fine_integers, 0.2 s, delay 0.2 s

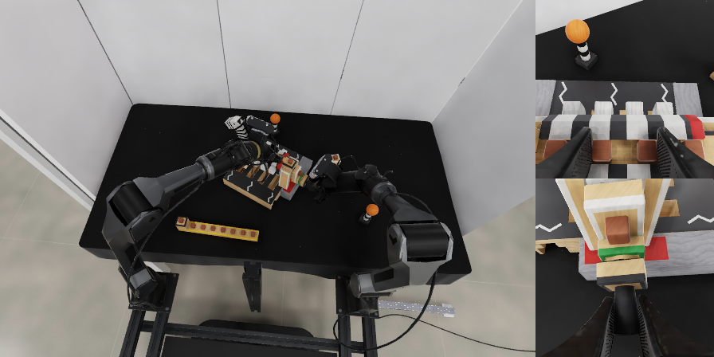R 303 -168 87, 33 56 -76, 85 -52 -2, 17. L 382 -21 168, 61 -34 -72, -47 -88 2, 45. Camera -158 -24 922, 50 0 -87, 3 -100 2
30346,-16798,8732,-23245,-12927,-8430,1699,38243,-2102,16796,26599,-6614,10713,4468

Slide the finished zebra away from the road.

30209,-17408,8667,-23292,-12974,-8408,0,38071,-2705,16610,26465,-6786,10872,0
